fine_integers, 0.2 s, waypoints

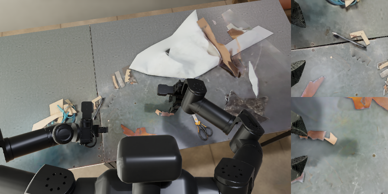R 455 -140 59, 1 22 -98, 100 -4 0, 43. L 314 245 110, 30 0 -95, 0 -100 0, 70. Camera 1 2 1297, 38 -1 -93, -1 -100 0
45453,-14009,5875,-21490,-20594,-2403,4312,31390,24469,10957,-31015,-54,-4760,7018

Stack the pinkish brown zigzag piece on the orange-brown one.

43839,-13320,5674,-21657,-20639,-2244,4378,31382,24447,10961,-31012,-63,-4751,7028
